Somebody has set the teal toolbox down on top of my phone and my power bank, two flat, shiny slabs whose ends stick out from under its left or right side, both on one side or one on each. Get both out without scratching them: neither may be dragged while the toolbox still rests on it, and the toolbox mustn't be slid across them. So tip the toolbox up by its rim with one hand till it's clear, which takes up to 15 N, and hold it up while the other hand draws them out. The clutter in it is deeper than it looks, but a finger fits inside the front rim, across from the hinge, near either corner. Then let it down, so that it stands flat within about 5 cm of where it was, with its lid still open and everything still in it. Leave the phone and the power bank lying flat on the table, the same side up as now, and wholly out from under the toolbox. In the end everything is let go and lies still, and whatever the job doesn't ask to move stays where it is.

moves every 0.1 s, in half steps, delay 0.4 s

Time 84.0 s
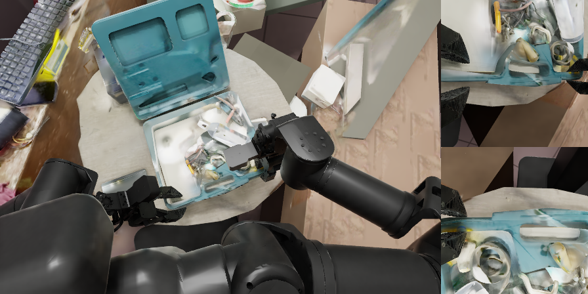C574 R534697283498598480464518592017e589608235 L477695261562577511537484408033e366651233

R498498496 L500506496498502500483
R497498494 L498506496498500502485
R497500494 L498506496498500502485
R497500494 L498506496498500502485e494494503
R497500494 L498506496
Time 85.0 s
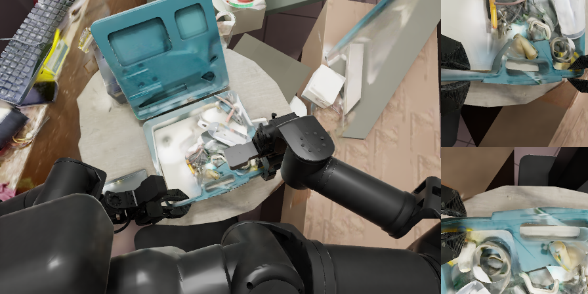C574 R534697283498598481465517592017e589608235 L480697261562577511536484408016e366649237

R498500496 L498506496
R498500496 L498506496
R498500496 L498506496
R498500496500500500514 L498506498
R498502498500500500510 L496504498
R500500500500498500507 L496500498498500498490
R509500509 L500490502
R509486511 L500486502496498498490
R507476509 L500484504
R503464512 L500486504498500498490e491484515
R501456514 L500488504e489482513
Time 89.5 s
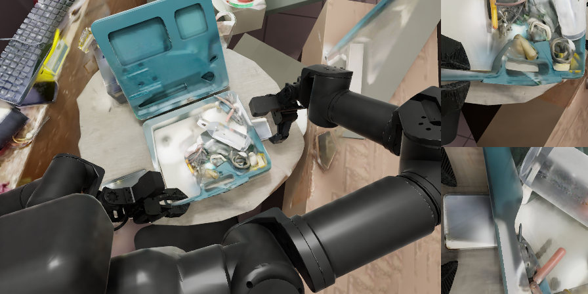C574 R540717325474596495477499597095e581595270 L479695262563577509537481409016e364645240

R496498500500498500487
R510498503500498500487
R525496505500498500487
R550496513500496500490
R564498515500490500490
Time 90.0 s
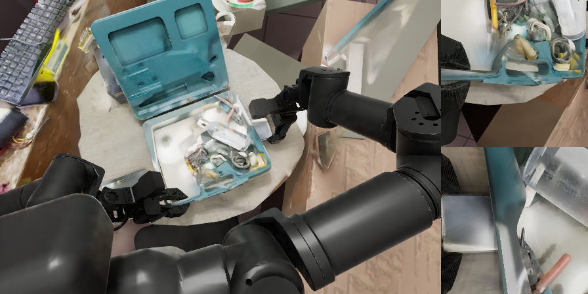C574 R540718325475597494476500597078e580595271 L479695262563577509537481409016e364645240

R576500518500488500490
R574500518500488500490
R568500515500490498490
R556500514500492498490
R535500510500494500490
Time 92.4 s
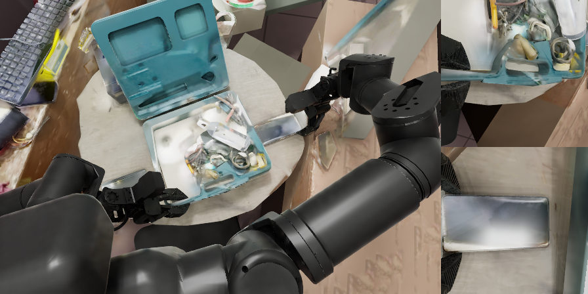C574 R565717330475596490463500593083e576597276 L479696261562578509536481409016e364645239

R501436506 L505532493513500505490
R497438510 L506524495508498503490
R497448508 L506516497506500501490
R497458506 L504512498
R498472504 L504504500502500500514
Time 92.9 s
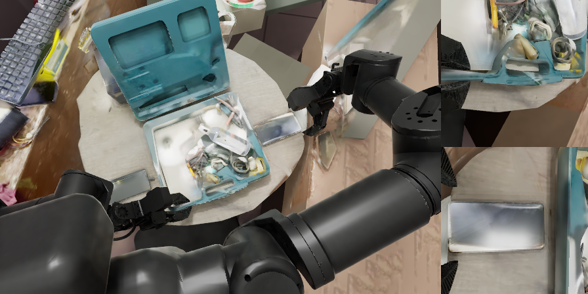C574 R566710329477597489462502592095e580595271 L479705260559579517537493407016e365648236

R500482504 L504500500500500500509
R502492502 L504498500500500500507
hold
R504502498
R504502498
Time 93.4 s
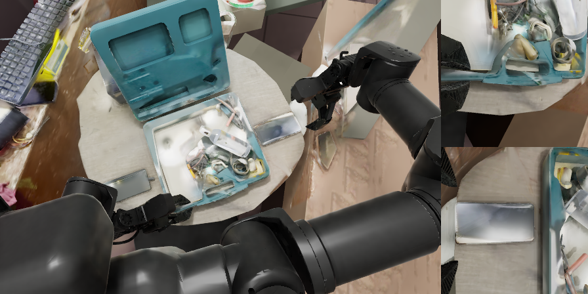C574 R565699330476597490462500593095e584596263 L480708259558579520537497407020e365649235

R504502498
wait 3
L490486497
L479472492
L465452490502500500517
L455440489502500500517
L459444492502500500513
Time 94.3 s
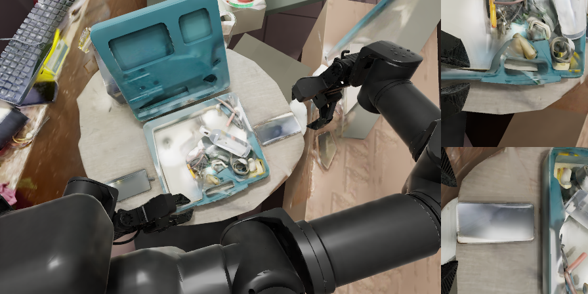C574 R565699330476597490463500593095e585596262 L480708259558579520537497407024e365649235

L468456497502498500505
L482478500
L492494503
hold
hold
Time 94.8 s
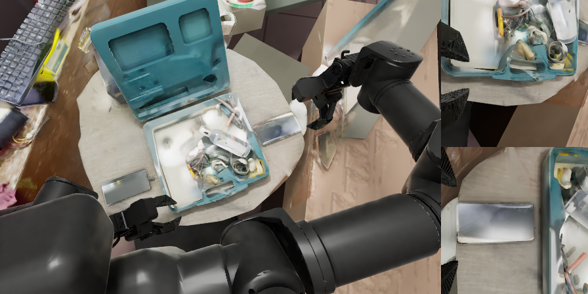C574 R565699330476597490463500593095e585596262 L471695255558579520537497407039e359645233

hold
hold
hold
hold
hold
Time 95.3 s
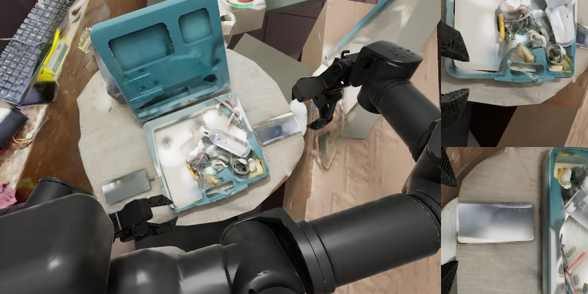C574 R565699330476597490463500593095e585596262 L470695256558579521537497407039e357644232

hold
hold
hold
hold
hold
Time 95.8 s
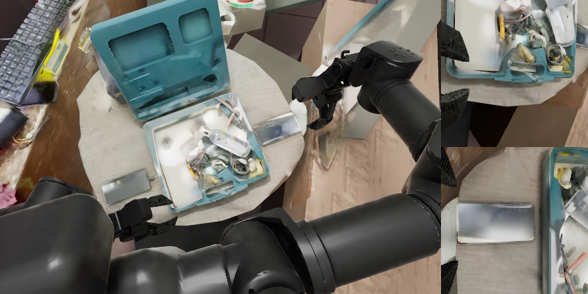C574 R565699330476597490463500593095e585596262 L470695256558579521537497407039e357644232

hold
hold
hold
hold
hold
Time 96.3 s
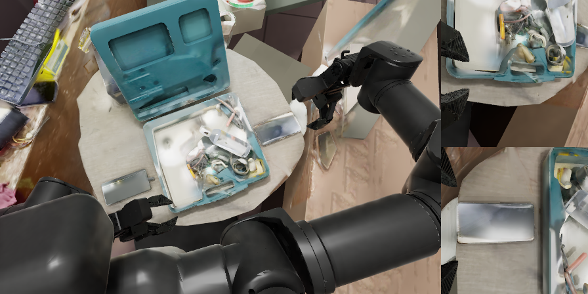C574 R565699330476597490463500593095e585596262 L470695256558579521537497407039e357644232

done
